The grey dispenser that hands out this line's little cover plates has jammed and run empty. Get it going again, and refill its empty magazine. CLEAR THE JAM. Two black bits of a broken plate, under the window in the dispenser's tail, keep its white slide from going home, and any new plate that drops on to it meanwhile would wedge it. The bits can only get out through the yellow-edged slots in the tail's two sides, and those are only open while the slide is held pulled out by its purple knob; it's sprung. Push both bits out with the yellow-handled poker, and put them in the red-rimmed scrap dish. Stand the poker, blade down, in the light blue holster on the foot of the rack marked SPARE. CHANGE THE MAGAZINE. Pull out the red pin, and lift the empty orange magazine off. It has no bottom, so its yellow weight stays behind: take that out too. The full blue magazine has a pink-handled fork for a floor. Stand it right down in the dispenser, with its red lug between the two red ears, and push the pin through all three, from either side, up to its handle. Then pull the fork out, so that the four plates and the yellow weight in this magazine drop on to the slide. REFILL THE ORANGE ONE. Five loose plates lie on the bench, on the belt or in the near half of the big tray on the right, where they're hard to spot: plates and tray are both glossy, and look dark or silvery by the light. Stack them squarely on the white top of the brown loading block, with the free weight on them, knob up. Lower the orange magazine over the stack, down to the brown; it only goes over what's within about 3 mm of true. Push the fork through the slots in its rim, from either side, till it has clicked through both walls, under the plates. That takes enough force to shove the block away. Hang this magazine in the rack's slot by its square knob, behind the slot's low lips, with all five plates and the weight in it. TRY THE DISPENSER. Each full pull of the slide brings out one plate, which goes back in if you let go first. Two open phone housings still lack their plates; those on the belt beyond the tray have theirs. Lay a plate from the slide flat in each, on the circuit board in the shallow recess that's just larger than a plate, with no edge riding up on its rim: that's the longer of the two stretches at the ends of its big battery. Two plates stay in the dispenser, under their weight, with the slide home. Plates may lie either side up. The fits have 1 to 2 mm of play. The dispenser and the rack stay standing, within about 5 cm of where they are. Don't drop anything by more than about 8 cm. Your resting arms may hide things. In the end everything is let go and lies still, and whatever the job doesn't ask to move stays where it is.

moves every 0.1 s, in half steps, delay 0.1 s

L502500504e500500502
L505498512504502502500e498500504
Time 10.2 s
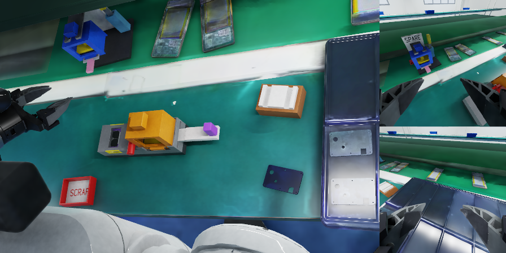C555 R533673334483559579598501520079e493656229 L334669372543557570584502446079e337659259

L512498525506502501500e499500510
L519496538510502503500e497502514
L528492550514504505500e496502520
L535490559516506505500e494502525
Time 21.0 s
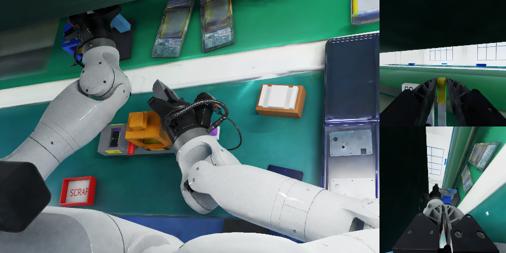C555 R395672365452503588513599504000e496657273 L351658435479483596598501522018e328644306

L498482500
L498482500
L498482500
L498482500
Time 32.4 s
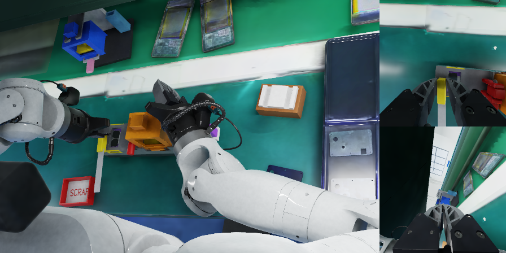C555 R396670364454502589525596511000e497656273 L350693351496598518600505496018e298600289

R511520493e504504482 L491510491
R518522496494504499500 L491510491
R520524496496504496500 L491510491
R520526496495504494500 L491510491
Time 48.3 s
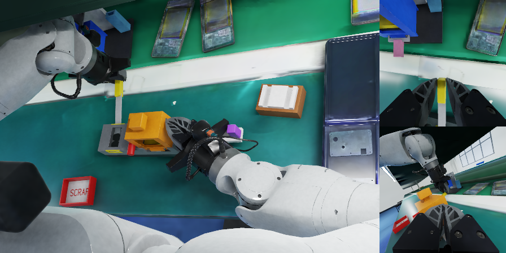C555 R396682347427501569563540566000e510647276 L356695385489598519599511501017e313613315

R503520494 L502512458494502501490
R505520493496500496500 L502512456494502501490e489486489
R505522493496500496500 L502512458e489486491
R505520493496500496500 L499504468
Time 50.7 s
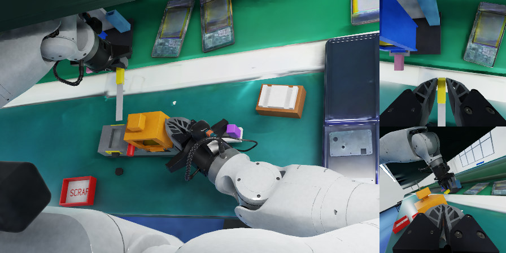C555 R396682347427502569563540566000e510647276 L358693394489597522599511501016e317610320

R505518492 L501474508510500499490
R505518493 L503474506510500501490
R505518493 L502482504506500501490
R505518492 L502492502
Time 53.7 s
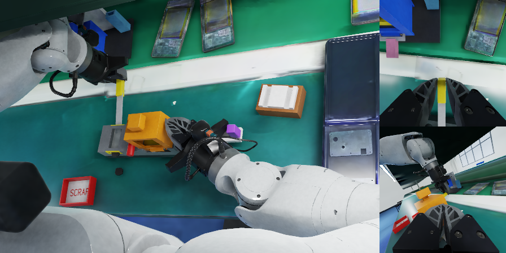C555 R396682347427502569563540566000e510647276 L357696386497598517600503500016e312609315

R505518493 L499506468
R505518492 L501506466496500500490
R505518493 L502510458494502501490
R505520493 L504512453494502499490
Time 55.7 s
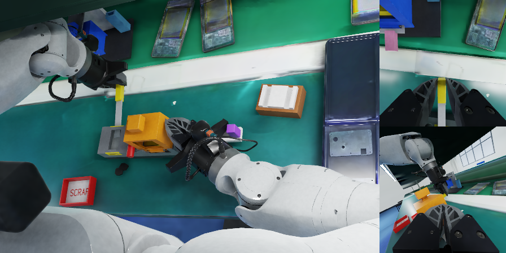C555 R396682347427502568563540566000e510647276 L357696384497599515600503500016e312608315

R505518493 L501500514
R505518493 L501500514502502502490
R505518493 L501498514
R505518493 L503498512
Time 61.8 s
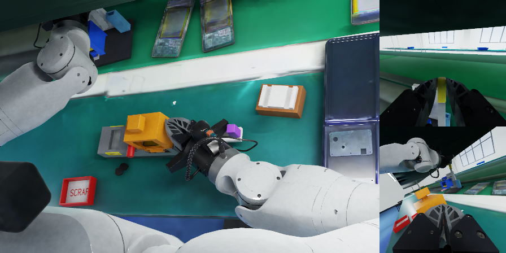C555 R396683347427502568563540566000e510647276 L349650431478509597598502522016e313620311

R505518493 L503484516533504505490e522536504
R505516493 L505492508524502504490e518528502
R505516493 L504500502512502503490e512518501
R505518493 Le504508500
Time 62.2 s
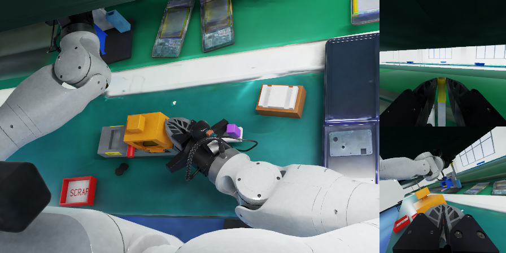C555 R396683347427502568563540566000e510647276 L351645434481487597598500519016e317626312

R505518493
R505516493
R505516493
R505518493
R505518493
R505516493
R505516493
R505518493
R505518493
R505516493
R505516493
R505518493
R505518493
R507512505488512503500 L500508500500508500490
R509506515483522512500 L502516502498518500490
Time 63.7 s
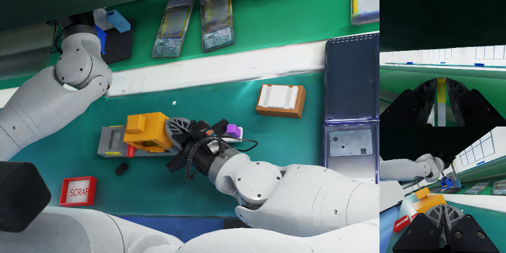C555 R396683347428502569564541565000e510647276 L351646434482486597598500518016e317626312

R507506509487516509500 L494514501496512500490
R507504509485516511500 L494514499496512500490
R507500515478520520500 L500518498498520500490
R505496516474518526500 L494518499498512500490
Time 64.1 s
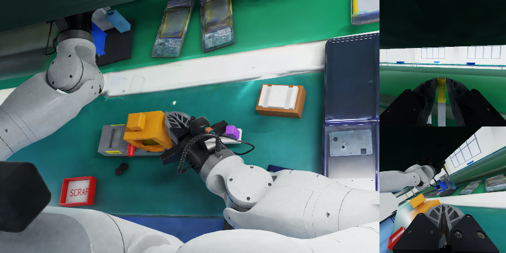C555 R397681351437502577566553553000e507649275 L352648435494488599600500506016e315625310

R505496516474514528500 L492518499
R507494515474510528500 L500512498
R507494513475508530500 L500512498
R507494513477506532500 L500510500
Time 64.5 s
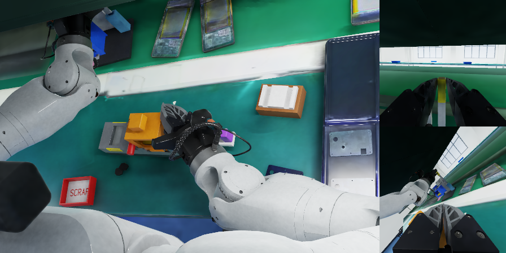C555 R396677354442503581555575537000e505652273 L351651434497488599600500503016e314625309

R507494513477506532500 L500512500
R509494511479504530500 L500512500
R507494509483504530500 L500510498
R507500505488504519500 L502506498
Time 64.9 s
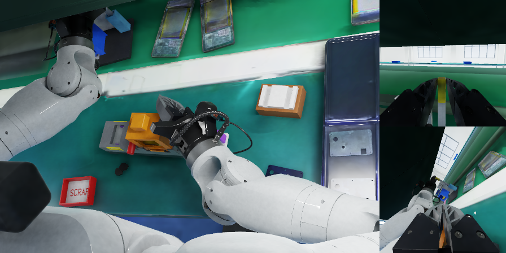C555 R396673357443500582536590524000e504653271 L351653435497488599600500503016e314625309

R507504505489502517500 L502508500
R507504507488502521500 L500512500
R507504507488504521500 L500512500
R506510503491502511500 L500508498
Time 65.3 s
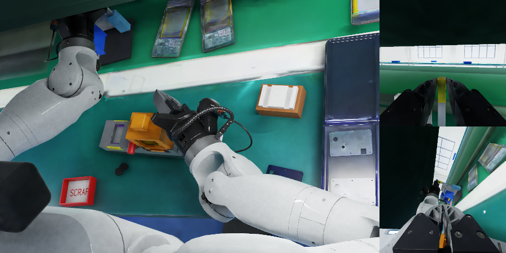C555 R396670358444496583520596518000e502655270 L351654435497488599600500503016e315626309

R504510502493502509500 L500506498
R504508504493502513500 L500506498
R502508504493502515500 L500508500
R502508504493500513500 L500508500
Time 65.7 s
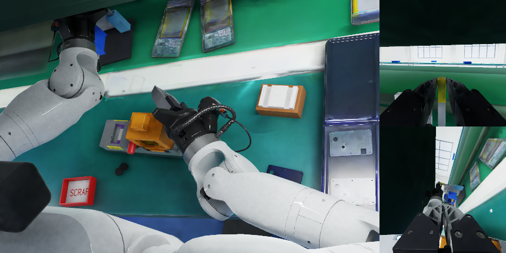C555 R396668359445493583510598516000e500656268 L351655435497488599600500503016e315626309

R502510502493500511500 L500508500
R500510502495502508500 L500508498
R498510500497502506500 L502508498
R498510500497500506500 L502508500
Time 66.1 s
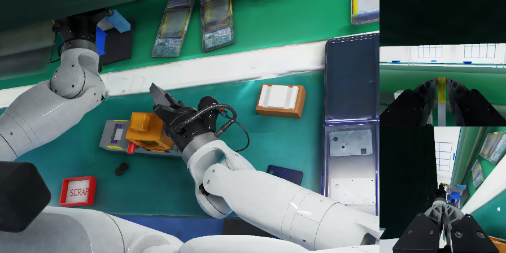C555 R395666360446489583501599514000e498657267 L351656434497488599600500503016e315627310

R496510500497500506500 L500508500
R496510500497500506500 L500506498500498502490
R494504499497500506500 L500506498
R494500501499500506500 L502508500
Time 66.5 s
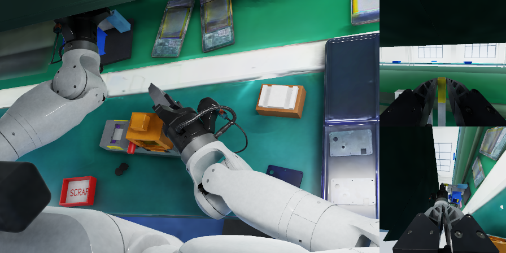C555 R394667361446487583496599513000e496658267 L351656434497488599600501503016e316627310

R492498501 L498506500
R496500502498500504500
hold
hold
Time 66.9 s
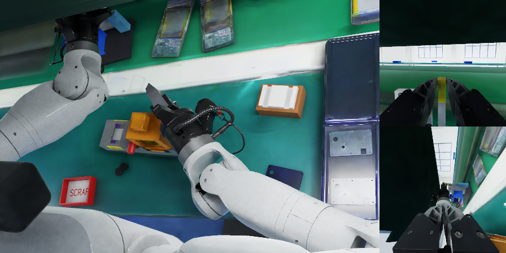C555 R393667361446486583493599512000e495659267 L351657435496488599600501504016e316628310

hold
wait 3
R500494500 L500512500500494500490
R500488500 L500524500500488500490
R500482500 L500534500498486498490
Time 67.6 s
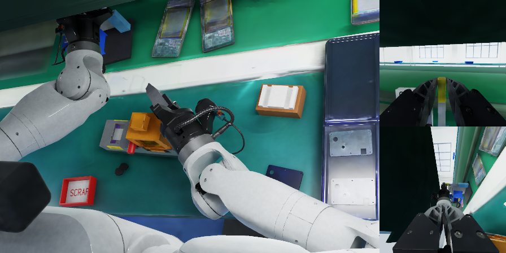C555 R393666361446486583493599512000e495659267 L351658435494488599600501507016e317629310

R502482502 L500532500498488498490
R504478502504500498514 L502530500500490500490
R506474501504500496508 L502530500500492500490
R506478501 L502532498
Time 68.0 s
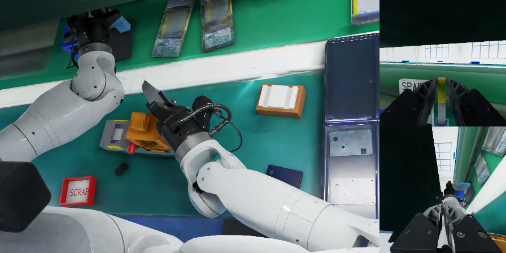C555 R393663361446486583494599512006e496658267 L351662435485487598599500515016e322633312

R510478501509498489507 L502530496494498501514
R518480500514498481509 L501530494492500503513
R524480502516498478520 L503526494494500503510
R522480500516498478515
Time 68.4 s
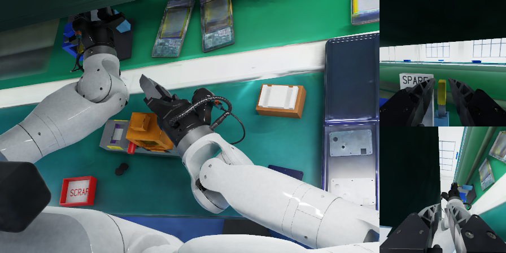C555 R396659361444486582503598519018e500656269 L351667434484489598599501516027e323634313

R514486501511498485509
R512488501509498487516
R514488499511498485515
R514488499511498485508
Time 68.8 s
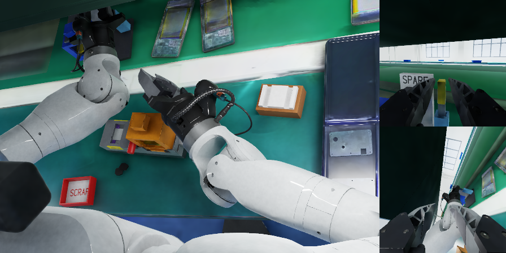C555 R399656361441486580513595527040e505652270 L351667434484488598599501516028e323634313

R510490499507498489516 L502494496
R506492499505498492515 L501490494
R506494499505498493509 L501488492
R504496498506498495500 L501488492
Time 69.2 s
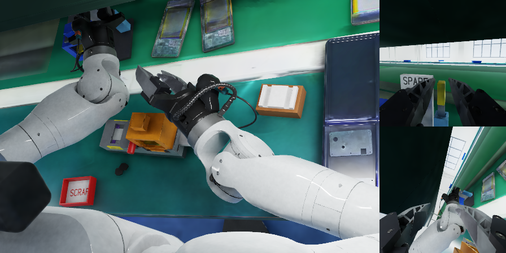C555 R401654361439486578520592532059e508650271 L351665433484488598599500516028e322634312

R504496498504500496500 L501490492
R504496498503500494500 L501492494
R504496500 L499492494
R504496500504498496500 L499492494
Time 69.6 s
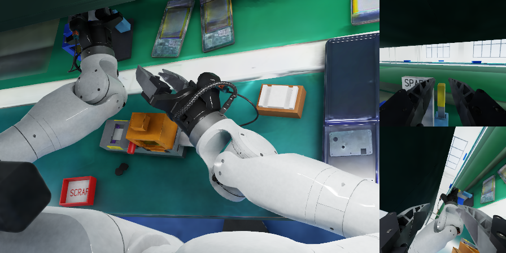C555 R402654361439486578523591534059e510649271 L351663432484488598599500516028e321633312

R504496500 L501492494
R504496500504500496500 L501494494
R502496498 L500496496
L499496494
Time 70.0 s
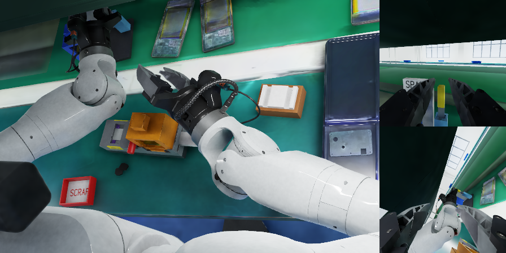C555 R403653361438486577525590536059e510648272 L351662431484488598599500516028e320632311

L499494494
L501492494
L501492494
R502498500 L501492494
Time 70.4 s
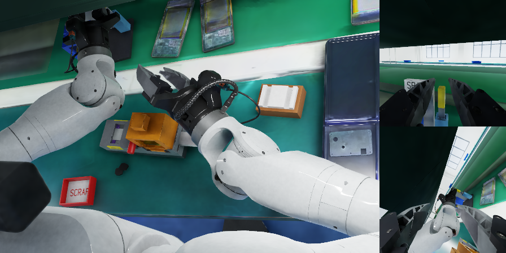C555 R403653361438486577525590536059e511648272 L352661430484488598599500516028e319631311

L500494496
hold
hold
hold
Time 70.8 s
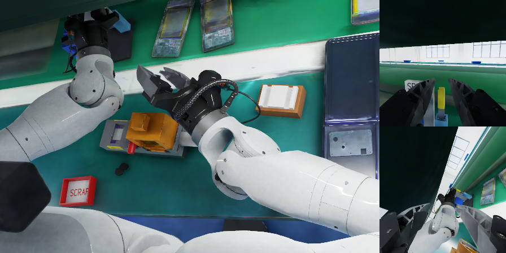C555 R403653361438486577525590536059e512647272 L352660430484488598599500516028e318631310

hold
R495500494504496496500e506494503
R486502477511486485500e517482511
R476506452521474470500e530464519
R476518430529464459500e542446526
R486540415532458449500e553430527
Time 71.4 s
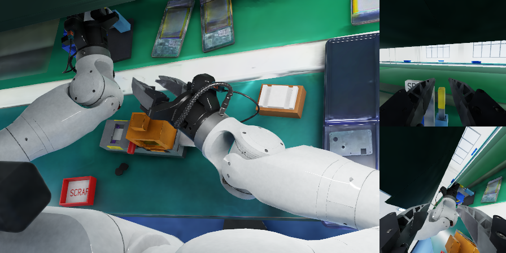C555 R399654354427488567533581549059e515642274 L352660430484488598599501516028e318630310

R510566407535454439500e556416521
R542588404534454431500e559404511
R576602411530458427500e558398497
R608606422526462427500e553400481
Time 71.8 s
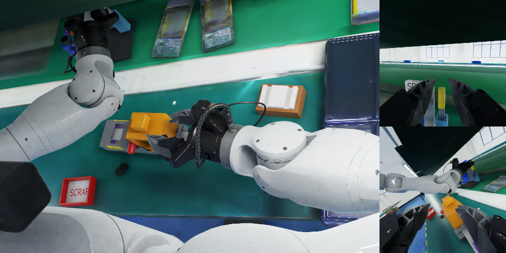C555 R403670334409514539541548578059e526626277 L352660430484488598599501516028e318630310

R629602434522468430500e545406468
R640590448518476434500e537416459
R637572458515482440500e528428451
R624554469512488451500e520444450
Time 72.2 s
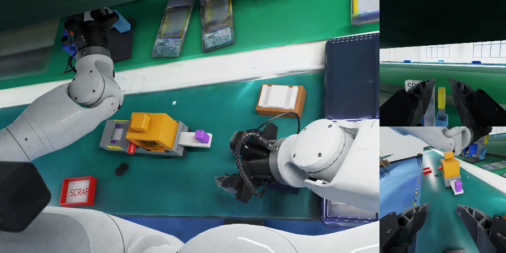C555 R429690320419553525537515592059e534609271 L352660430484488598599501516028e318630310

R600538477509492463500e514460455
R575526483506496473500e509474463
R543514490503498484500e504486478
R518504496499500494500e501494490
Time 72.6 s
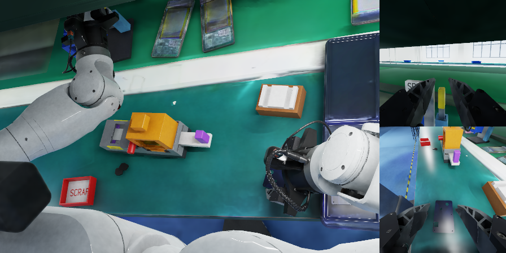C555 R447698316433570524534500594059e537601263 L352660430484488598599501516028e318630310

hold
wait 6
L502500500500502502500e498496498
L510494499499508506500e490488497
L520488498497518514500e479478494
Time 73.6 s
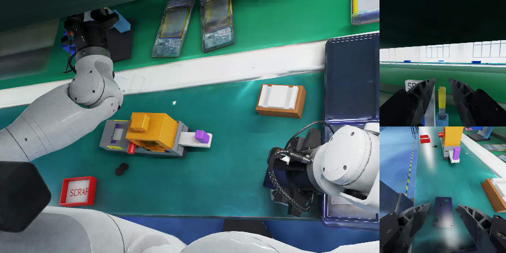C555 R448698315434571524534500594059e537600262 L352660429487489598599503514028e317629310

L526484494498526520500e471466491
L529490483496532526500e465456485
L532498471491538531500e460448479
L528512457485540533500e455440472
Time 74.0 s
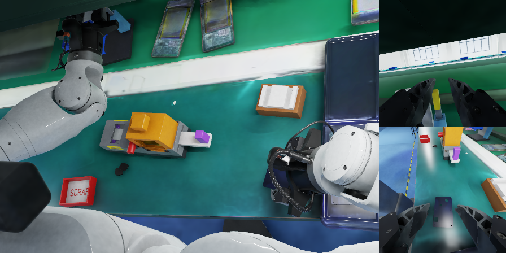C555 R449698315434571524534500594059e537600262 L359658426511493599597521490028e311621306

L521526442481542534500e457436464
L511542423477542534500e458434456
L497556402473540533500e459432445
L488566383466538529500e464432437
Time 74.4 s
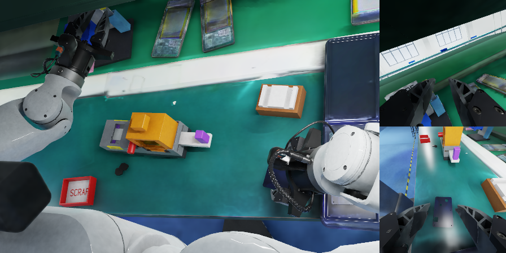C555 R449698315434571524534500594059e537600262 L362665413537511592585537461028e303610299

L476570366462534525500e470434428
L471568354460530522500e475440424
L472564342457526516500e483446419
L476558338457522510500e489454417
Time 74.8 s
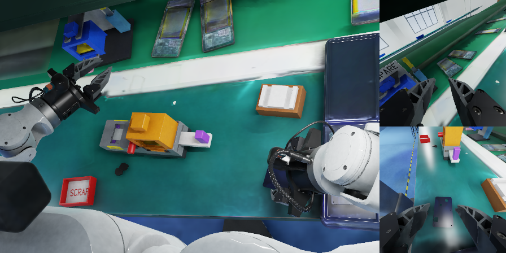C555 R449698315434571524534500594059e537600262 L356681381554547570562533429028e297596283

L482544343460518505500e495464418
L491532352464516501500e499470424
L500520363468512497500e504476429
L508512381471510494500e507482439
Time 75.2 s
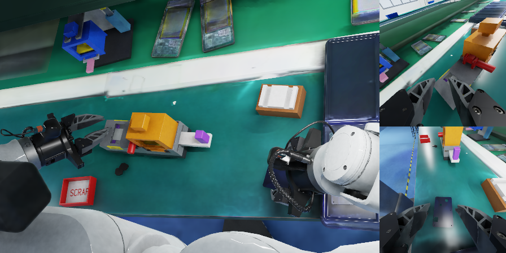C555 R449698315434571524534500594059e537600262 L354689350560564547553513416028e296589268

L512506405477508494500e508488451
L510502433484504495500e507492463
L507500461492502497500e504496478
L505500486e501500492
